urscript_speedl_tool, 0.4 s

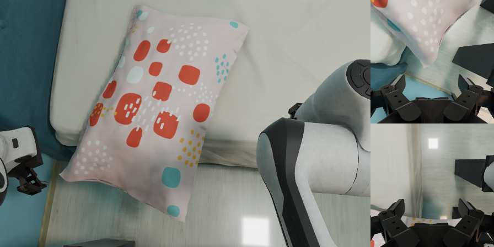R 231 698 164, -2 100 -4, -7 -4 -100, 85. L -381 839 142, 13 99 1, 37 -4 -93, 85. Camera 1000, 0 95 30, 100 0 0

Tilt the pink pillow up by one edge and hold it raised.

speedl(in_tool([0.000, 0.000, 0.000, 0.00, 0.00, 0.00]), a=5) # right
rq_move(0) # right
speedl(in_tool([-0.042, -0.004, 0.130, 0.01, 0.10, -0.33]), a=5) # left
rq_move(0) # left
